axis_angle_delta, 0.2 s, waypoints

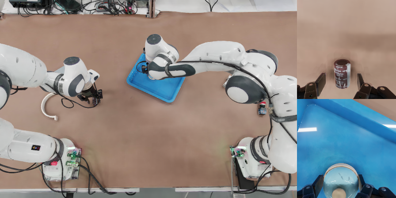R 475 6 19, -2 -1 -100, 0 -100 1, 65. L 290 370 26, -21 -3 -98, 16 -99 -1, 58. Camera -70 35 1045, 35 0 -94, 0 -100 0

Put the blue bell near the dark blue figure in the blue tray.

right position: 0.6 0.8 -0.7; rotation: 0.59 -0.80 0.14 1.0; gripper: 2.5
left position: 0.8 0.0 -0.8; rotation: -0.36 0.04 -0.93 1.3; gripper: 5.7
